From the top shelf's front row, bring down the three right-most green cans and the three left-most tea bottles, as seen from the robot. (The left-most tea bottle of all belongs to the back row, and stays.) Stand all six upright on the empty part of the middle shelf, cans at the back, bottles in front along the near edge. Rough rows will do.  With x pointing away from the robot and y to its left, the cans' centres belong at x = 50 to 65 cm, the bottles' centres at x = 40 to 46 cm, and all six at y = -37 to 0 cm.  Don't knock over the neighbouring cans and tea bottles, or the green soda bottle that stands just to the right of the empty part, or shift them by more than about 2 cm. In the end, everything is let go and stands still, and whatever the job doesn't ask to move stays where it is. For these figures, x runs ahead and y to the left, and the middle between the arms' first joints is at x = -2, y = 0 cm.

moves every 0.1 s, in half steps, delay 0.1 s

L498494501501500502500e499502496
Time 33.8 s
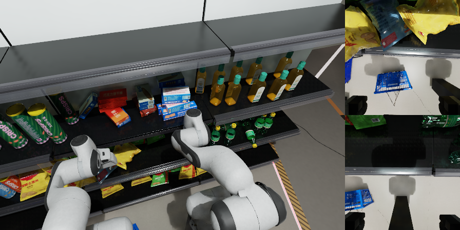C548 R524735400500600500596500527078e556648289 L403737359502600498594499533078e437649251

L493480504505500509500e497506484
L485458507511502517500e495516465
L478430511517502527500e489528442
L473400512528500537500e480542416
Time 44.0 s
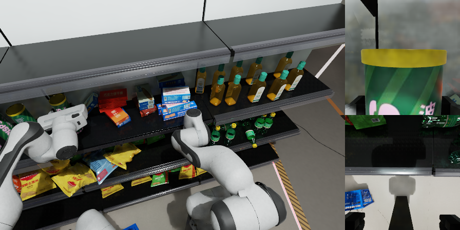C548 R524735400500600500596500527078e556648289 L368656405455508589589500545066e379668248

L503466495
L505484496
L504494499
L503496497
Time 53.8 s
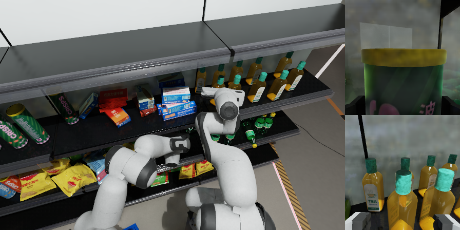C548 R562658438511541590599500487066e546651281 L503765452506512599600499494066e459670336

L528476524508510501500e517510499
L525476518507510502500e517506496
L524474514508510501500
L526478507508510501500
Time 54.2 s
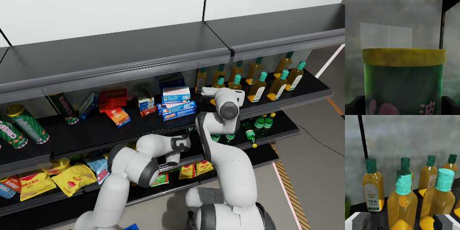C548 R562658438511541590599500487066e546651281 L503766455506512599600500494066e460673338

L526482507508510501500
L525486505508510501500
L525488505508510501500
L525486505508510501500
L525486505508510501500
L525486505508510501500
L525486505508510501500
L525486505508510501500
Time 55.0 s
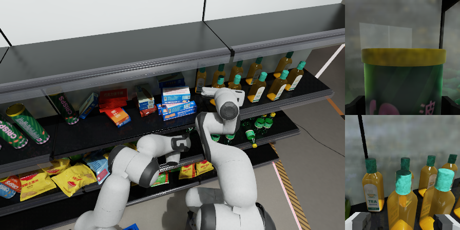C548 R562658438511541590599500487066e546651281 L503766455506512599600500494066e461673338

L525488505507510499500
L519488505506506498500
L513488503505504496500
L506488501
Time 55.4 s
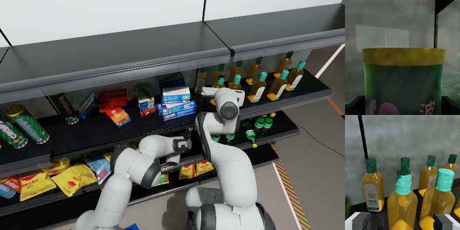C548 R562658438511541590599500487066e546651281 L506766455510510599599501490066e463674338

L500488500
L494486499
L494488499
L494490499
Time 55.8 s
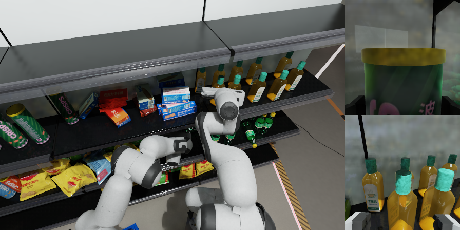C548 R562658438511541590599500487066e546651281 L507766456511509599599500489066e463674338

L496490498
L497492497
L496492495
L496492495
L496494495
L496496495
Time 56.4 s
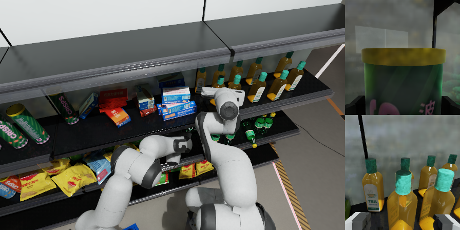C548 R562658438511541591599500487066e546651281 L507765456511508599599500489066e463674338

L496498495
L495502494
L495502494
L496502495
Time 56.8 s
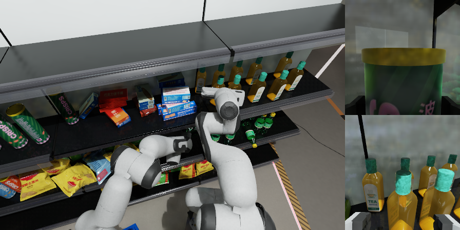C548 R562658438511541591599500487066e546651281 L506765456511508599599500489066e463674338

L497500497
hold
hold
hold
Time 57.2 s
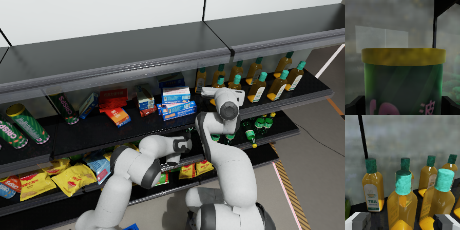C548 R562658438511541591599500487066e546651281 L506765455510508599599500489066e463673337

hold
hold
L502502499498500501514
L502502499498500501512
L500502500498500501510
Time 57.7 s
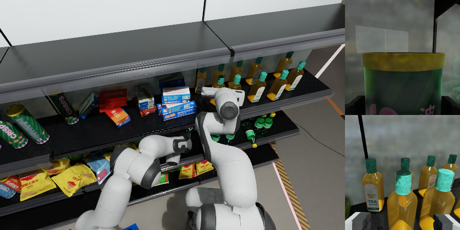C548 R562658438511541591599500487066e546651281 L506764455511508599599499490077e463673337

hold
L500506500
L500506500
L498500476
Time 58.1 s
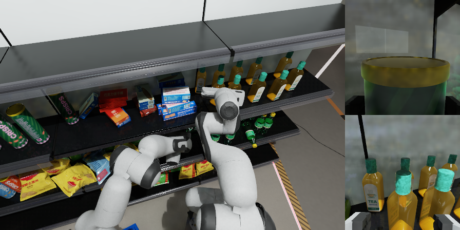C548 R562658438511541591599500487066e546651281 L506764455511509599599500489077e462673337

L495496450
L492490421
L489480402
L487474394
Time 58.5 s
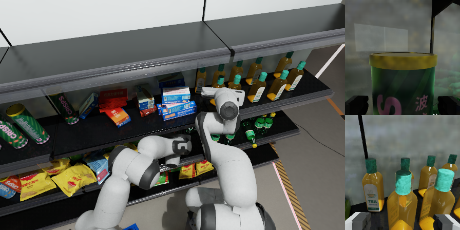C548 R562658438511541591599500487066e546651281 L506765448511511599599500489077e461669334

L490476415
L485472416504496499500
L484470415505494496500
L482468409505494496500
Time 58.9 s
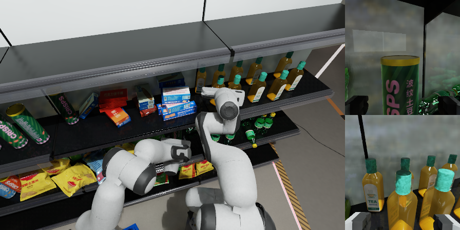C548 R562658438511541591599500487066e546651281 L505762434513511598599501487077e458662326

L483470420505492496500
L470450408502488496500
L456428396499482498500
L440404383496478498500
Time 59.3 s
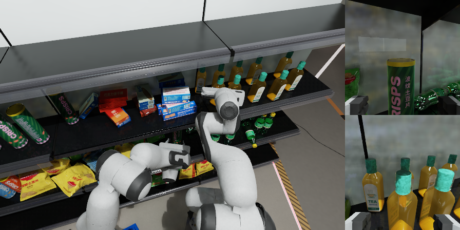C548 R562658438511541591599500487066e546651281 L502758424511512599599501489077e454655318

L429386377494476499500
L444410407496482498500
L439410408493480498500
L435410409489476496500
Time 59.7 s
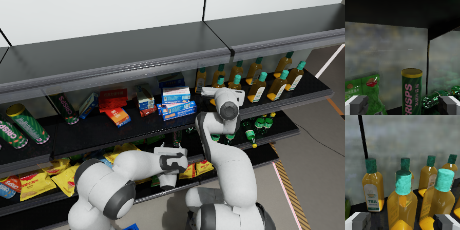C548 R562658438511541591599500487066e546651281 L494744409503514599600502497077e443646303

L425400406489474496500
L420386403491474495500
L411374408493474495500
L403372414495474494500
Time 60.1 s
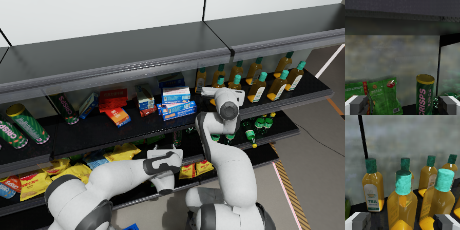C548 R562658438511541591599500487066e546651281 L484730397490519598600503509077e428643285

L398370426498474494500
L391372437499474493500
L384374453499476493500
L380376467502476493500
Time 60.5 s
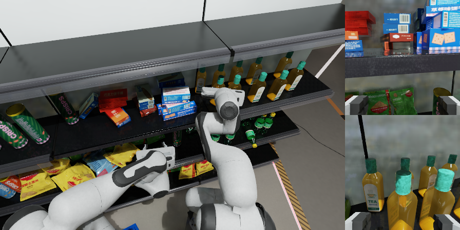C548 R562658438511541591599500487066e546651281 L471709389479517596598503521077e411647264

L375382474502476493500
L371388479502478493500
L368400479499480493500
L363408478498482491500
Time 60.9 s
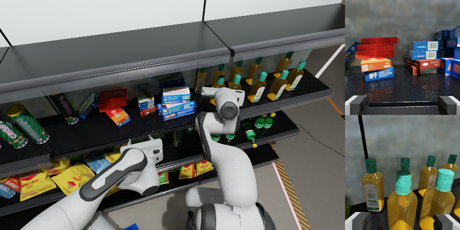C548 R562658438511541591599500487066e546651281 L453691386468512594595504531077e401655248

L373426478497484490500
L386442478495488488500
L400456479494490489500
L426472483494494489500
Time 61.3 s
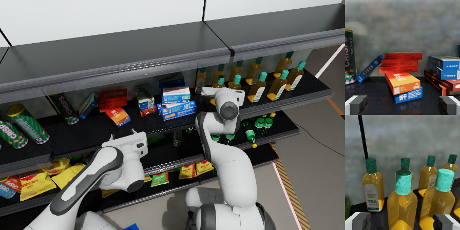C548 R562658438511541591599500487066e546651281 L435679384462512592592503538077e396664237

L426476486494494489500
L420478485494494489500
L410474486494494489500
L422476487494494489500
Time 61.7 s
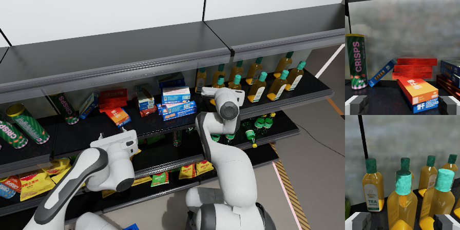C548 R562658438511541591599500487066e546651281 L425675382459512590591504541077e394670231

L419472487495494488500
L415470488495496488500
L405468488494496487500
L417474491494496487500
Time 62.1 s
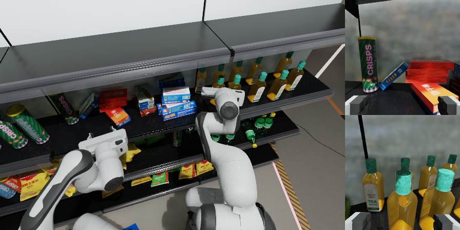C548 R562658438511541591599500487066e546651281 L414671380456513589590504543077e394675227

L414472490495496488500
L411474490495496488500
L403472489495496488500
L416478492495496488500
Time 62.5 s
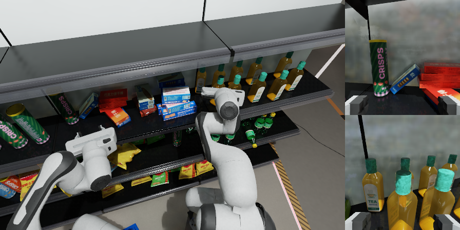C548 R562658438511541591599500487066e546651281 L402667378454514588589504546077e394679224

L413478492495498488500
L409478490495498488500
L399478490494498487500
L413482492495498488500
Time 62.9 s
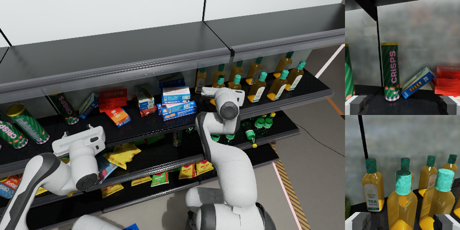C548 R562658438511541591599500487066e546651281 L391663376453515587588504547077e394682222

L410482491497498487500
L407484491497498487500
L397482492495498488500
L411486493495498488500
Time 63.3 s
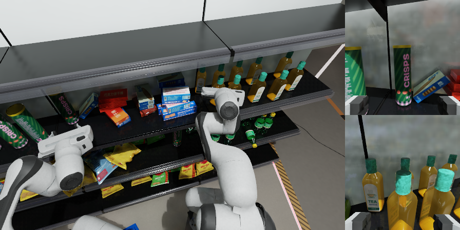C548 R562658438511541591599500487066e546651281 L379660374451516586587504549077e393684221

L408486493497498487500
L406488492498498488500
L396488490498498488500
L411492493497498490500e474512509
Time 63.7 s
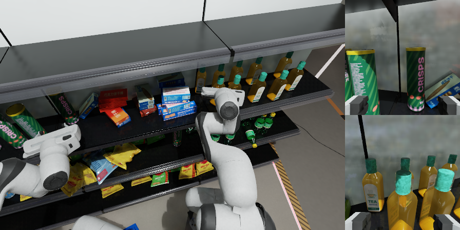C548 R562658438511541591599500487066e546651281 L367657372450517585587504550077e392685220

L407492494497498490500e471512509
L410494494498500488500
L411494499497502487500
L433498504497504487500
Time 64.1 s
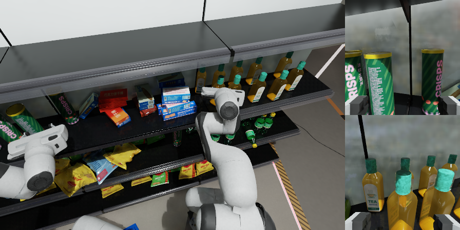C548 R562658438511541591599500487066e546651281 L355655369448517584585504552077e391686220

L440498506498504488500
L448500509498504488500
L449500511498504488500
L451502512500504487500
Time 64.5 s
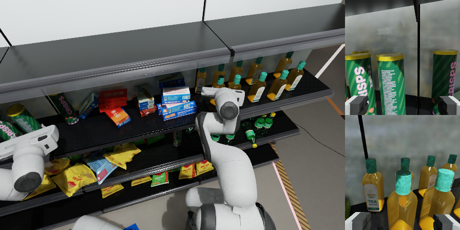C548 R562658438511541591599500487066e546651281 L348654367447518583585504553077e390687221

L457502514500506487500
L462504513500506487500
L465504514500506490500
L465504514500504490500
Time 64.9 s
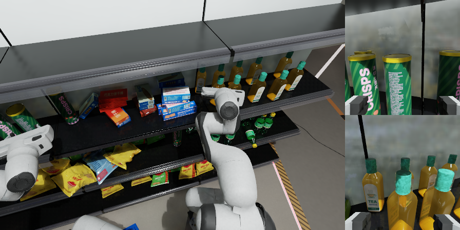C548 R562658438511541591599500487066e546651281 L344653367447518583585504553077e389688221

L465504514500504490500
L465504514498504488500
L471506516498506488500
L477506516498506488500
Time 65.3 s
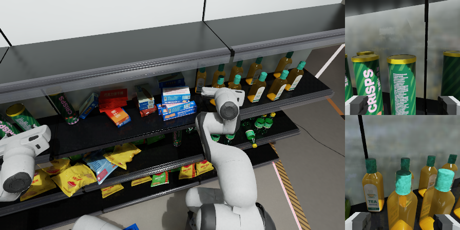C548 R562658438511541591599500487066e546651281 L342653366447518583584504553077e388688221

L480508517500506490500
L483508517501506489500
L483508517501504489500
L483508517500504490500
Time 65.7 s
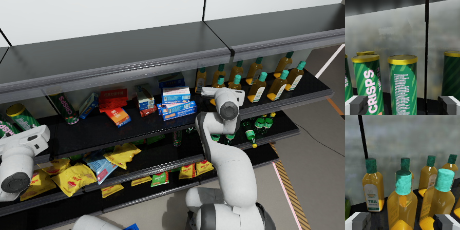C548 R562658438511541591599500487066e546651281 L342653367447519583585503553077e387688222

L484506516500504490500
L489504512499504493500
L494502505
hold
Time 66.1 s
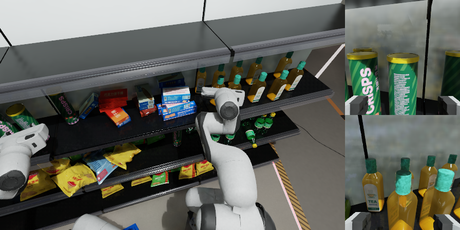C548 R562658438511541591599500487066e546651281 L339654369451521584586500551077e385688223

L501500494
L502500493
L502500493
L503500495
L502502496
L502502496
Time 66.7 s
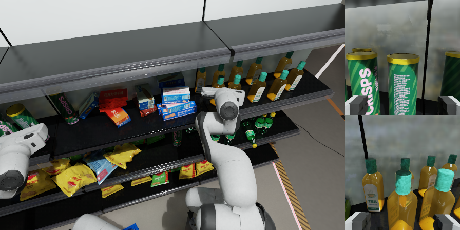C548 R562658438511541591599500487066e546651281 L339654369451521585586499550077e384689224

L502502496
L502502496
L502504496
L502504496
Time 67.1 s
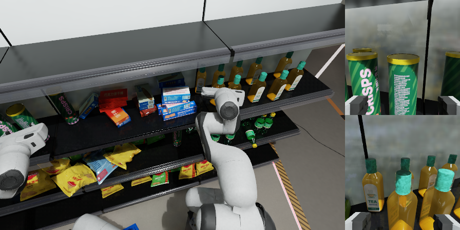C548 R562658438511541591599500487066e546651281 L339654369450521584586500551077e384689223

L502504499
L502504499
L503504500
hold
hold
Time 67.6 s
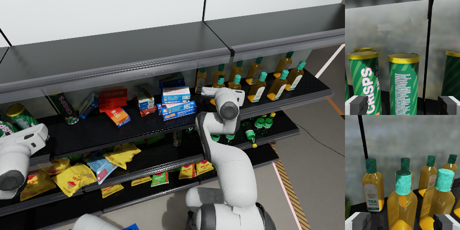C548 R562658438511541591599500487066e546651282 L339654369450521584586500551077e385689223

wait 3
R499502511500506500500 L495508512505500503500
R498504523500512500500 L486516524511500507500
R498506545500522500500 L473528549519500510500
R503508563503530500500 L463536572523500512500
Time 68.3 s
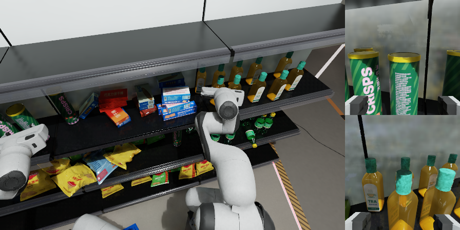C548 R561659439514542590599500485066e543650284 L338656369448517584585501552077e383689224

R505504556503526500500 L472528570518502509500
R514504567502528499500 L467508582511504504500
R520500574502528499500 L458490587508504504500
R524496576503526497500 L449482586507502505500
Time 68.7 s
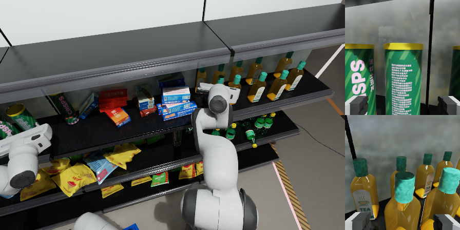C548 R562660448525542587596501472066e533648294 L335661377449512585586499552077e376691229

R527496576503522497500 L446484586504500505500
R525496565503516497500 L454488577
R522496552504510499500 L463488565502498506500
R514494533504506499500 L473488549501496507500
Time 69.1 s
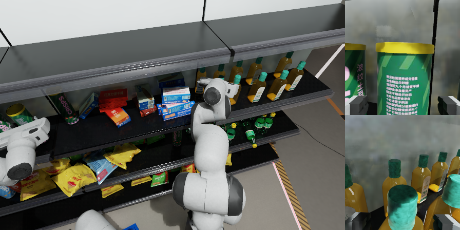C548 R565660457533542585593500464066e528646304 L330661386451510586587497550077e369692236

R508496519 L480488535501496507500
R502496509 L484488528501494507500
R499496506 L486490524499494508500
R498498504 L488490526498494507500
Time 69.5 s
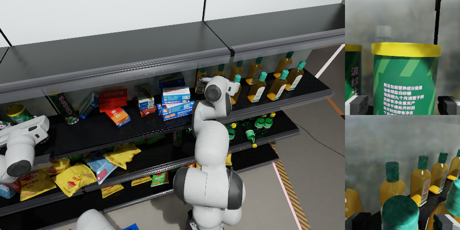C548 R566660459533542585593501464066e528645307 L329660387451510587587497550077e367692238

L488492526499496506500
R500500503502502499495 L490492526499496506495
R501500502502502499495 L496494524498498504495
R503500500502502499490 L501496517500500503490
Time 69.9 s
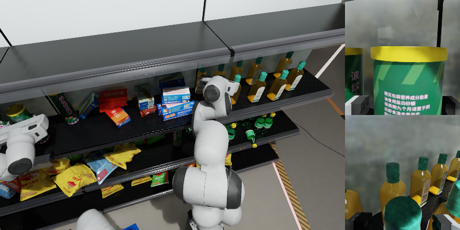C548 R566659460534541585593500463057e528645307 L327659390448509585586500552068e367689240

R500500500500500500490 L501500507498502501490
R500500500500500500490 L499502498500502500495
R499500498500500500490 L499502493502502499490
R499500498500500500490 L501502492502500499495
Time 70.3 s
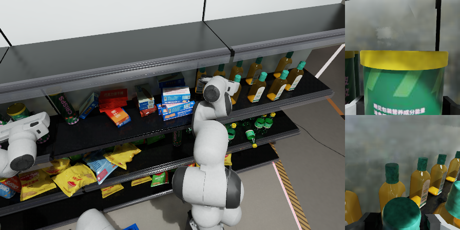C548 R566659460534541585593500462037e528645308 L327659391449509585586501551066e368686242

R499500498500500500490 L501502492502500499495
R499500498500500500490 L501502492502500499495
R499500498500500500495 L501502492502500499505
R499500498500500500495 L501502492
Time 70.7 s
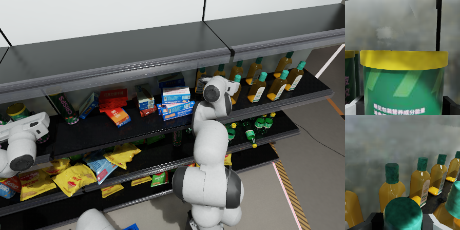C548 R566659460534541585593500462033e528645308 L327659391449509585586500552066e368686242

R499488498500500500495 L502490493
R499476498500500500505 L503478495
R499458498 L505460496
R500446497 L505444496
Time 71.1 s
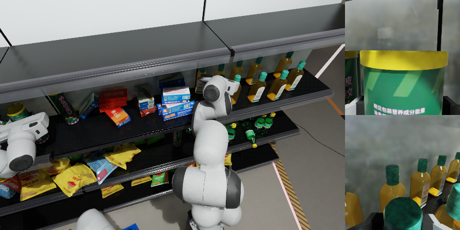C548 R566657460534539585593500462033e528645307 L327658390448508585585500552066e368686242

R500458497 L503450497
R500474497 L502466499
R500492497 L500482503
L501490504
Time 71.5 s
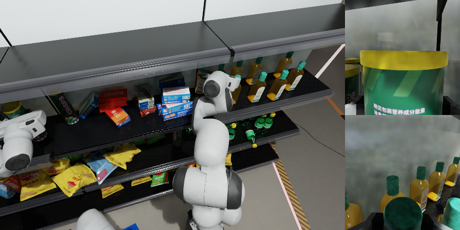C548 R566652460535539585592501462033e528645307 L327653389448507585586499552066e368686242

R502502496 L502492506
L502492506
L501492504
L499492506
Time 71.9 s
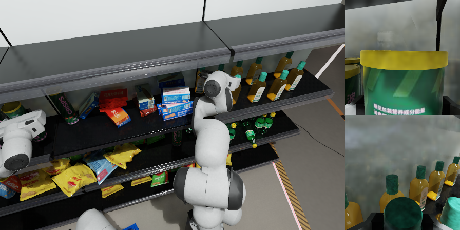C548 R566652459535540585593500462033e529645307 L327653389449508586586499551066e368686242

L499494506
L499498506
L499500506
L501500504
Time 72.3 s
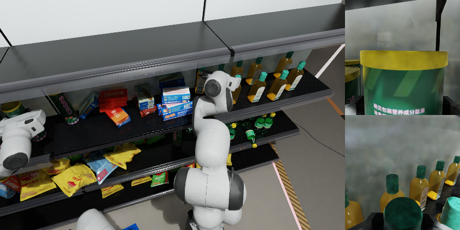C548 R566652459534541585593500462033e529645306 L327652390449508586586500551066e369685242

hold
hold
hold
hold
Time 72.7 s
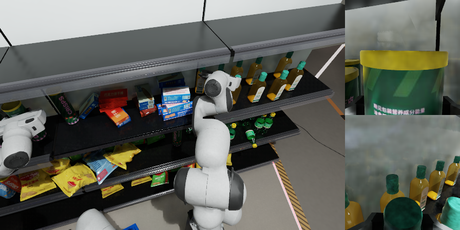C548 R566652459534541585593500462033e530645306 L327652390449509585586501552066e369684242

R503496487500498500500 L525496487
R507492474500494500500 L552492472
R507494474 L551494471
R508494460500494500500 L568500457
R508496450500494500500 L576506448499496498500
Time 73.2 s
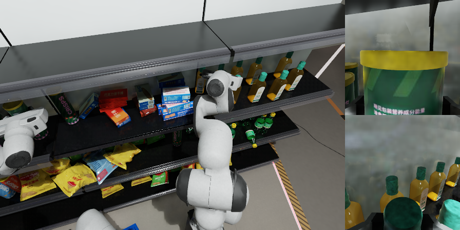C548 R567650458532541586594500465033e532645304 L333648389449508586586500551066e371683240

R509496438500492500500 L587508439
R504498439 L572510446
R505498428500494500500 L574512445
R506498420500492500500 L576512445
